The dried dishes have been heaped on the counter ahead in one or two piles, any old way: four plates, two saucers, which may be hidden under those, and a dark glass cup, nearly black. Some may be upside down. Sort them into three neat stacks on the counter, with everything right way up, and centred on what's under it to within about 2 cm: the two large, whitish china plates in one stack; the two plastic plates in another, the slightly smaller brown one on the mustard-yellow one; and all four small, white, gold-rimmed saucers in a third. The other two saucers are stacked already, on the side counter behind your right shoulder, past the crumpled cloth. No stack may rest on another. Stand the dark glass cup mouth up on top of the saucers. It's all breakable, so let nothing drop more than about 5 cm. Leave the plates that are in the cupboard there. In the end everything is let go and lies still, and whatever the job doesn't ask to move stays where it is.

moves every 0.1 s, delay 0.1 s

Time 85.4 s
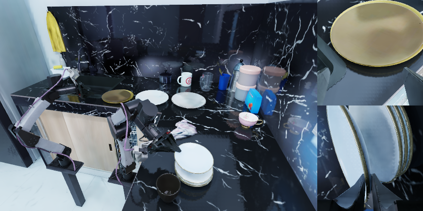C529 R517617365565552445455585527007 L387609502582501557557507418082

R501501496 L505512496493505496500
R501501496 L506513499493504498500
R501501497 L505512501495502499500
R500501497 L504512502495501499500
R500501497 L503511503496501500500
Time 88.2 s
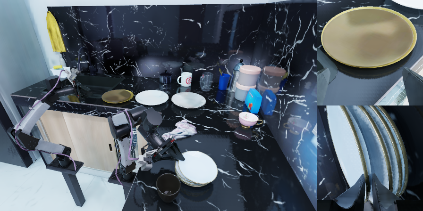C529 R520623361565553445453584526007 L388610500585498553553501415082

R499506505 L501503501
R500505504500499500514 L501503501
R500505504500499501513 L501503500
R499504504501500501510 L502503500
R499504504 L502503501
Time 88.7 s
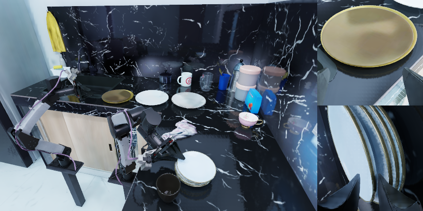C529 R520623361565552445454585526019 L388611500585499553553500415082

R499504504 L501503501
R499504504 L501503501
R494500507 L501503501
R488496509 L501503501
R484490511 L501503500
R481485512 L501503500
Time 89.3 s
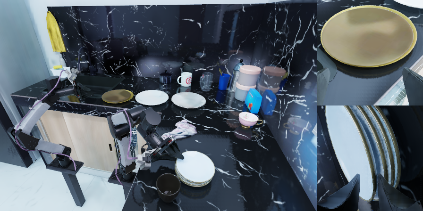C529 R519623362564554446453584527019 L388611500585499553553500415082

R479481511496499500500 L502503501
R478479511493498500500 L502503501
R481485502483495507514 L501503501
R484494493473492513514 L501503501
R485502484465491521522 L501503500
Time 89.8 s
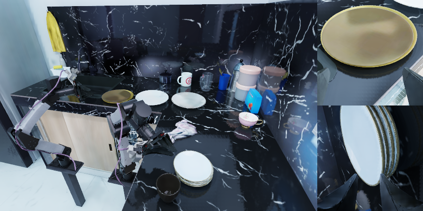C529 R512616364565549442451585518029 L388611500585499553553500415082

R484512477462493528514 L501503500
R482519473461496535521 L501503501
R481521470460498538514 L502503501
R479521470460500541522 L502503501
R477520473461501544514 L501503500
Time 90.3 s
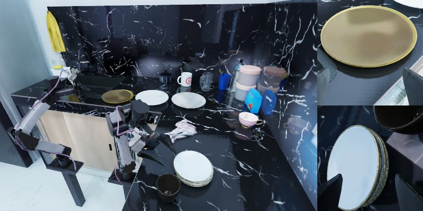C529 R508616354559533426429565472063 L388611500585499553553500415082

R475519473463504546522 L501503500
R473518473464506548514 L501503501
R478517481476506537508 L501503501
R482516490487505525500 L501503501
R488511497495504514500 L501503500
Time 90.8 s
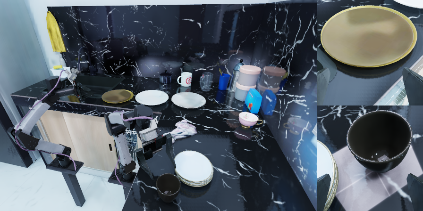C529 R503619345545521413411509456087 L388611500585499553553500415082

R493508500498503508500 L502503500
R495507502499503504500 L502503501
R497507502500502503500 L501503501
R497508503 L501503501
R498508503 L501503501
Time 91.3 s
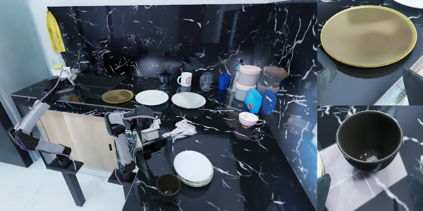C529 R501619344542521412410501457087 L388611500585499553553500415082

R498508503 L501503501
R498508503 L501503500
R498508503 L501503500
R498508503 L501503500
R498506502 L502503501
R498504500 L502503501
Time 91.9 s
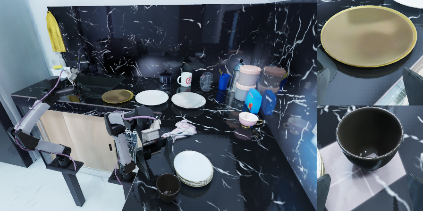C529 R501620345541522412409500458087 L388611500585499553553500415082

R499503500 L501503501
R499503500 L501503500
R500502500 L501503500
R500502500 L501503501
R500502500 L501503501
L502503501
L502503500
L501503500
L501503501
L501503501
L501503501
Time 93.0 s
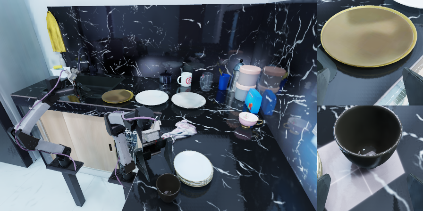C529 R500621345541522411409500458087 L388611500585498553553500415082

L501503500
L501503500
R505502492 L501503501
R509504483 L502503501
R513507476 L502503501
R516511471 L501503500
R514509470 L501503500
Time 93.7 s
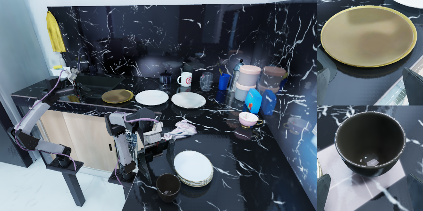C529 R503622341540521411409500459087 L388611500585498553553500415082

R513503471 L501503501
R513497474 L501503501
R513495476498498498500 L501503501
R510495483499498498500 L501503500
R508496489 L501503500
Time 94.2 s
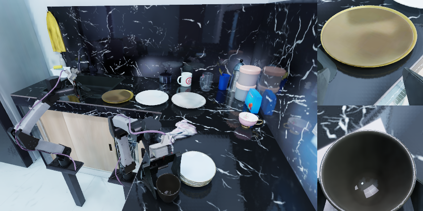C529 R507625331538523411408498460087 L388611500585498553553500415082

R506496493500497499460 L502503501
R505496495500497499460 L502503501
R504496495500498499466 L501503501
R504496495500498498466 L501503500
R503496495500498498466 L501503500
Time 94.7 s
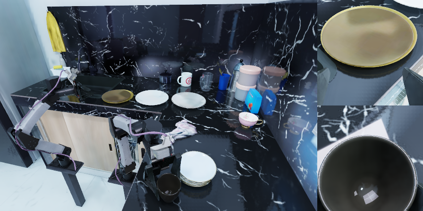C529 R507625330539523411409498459075 L388611500585498553553500415082

R503491495 L501503501
R503486496499498498490 L501503501
R502473498498499497490 L502503500
R500461500496499497490 L502503500
R500449501494499495490 L501503501
